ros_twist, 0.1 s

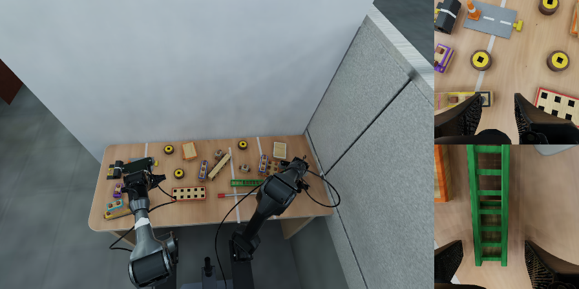R 235 -378 20, -1 1 -100, -31 -95 0, 68. L 221 229 166, 37 12 -92, 32 -95 0, 37. Camera -173 -37 1026, 56 -3 -83, -4 -100 0

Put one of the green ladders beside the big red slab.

right_twist: {linear: {x: 0.000, y: 0.000, z: 0.000}, angular: {x: 0.00, y: 0.00, z: 0.00}}
right_gripper: {position: 0.068}
left_twist: {linear: {x: 0.000, y: 0.000, z: 0.000}, angular: {x: 0.00, y: 0.00, z: 0.00}}
left_gripper: {position: 0.038}
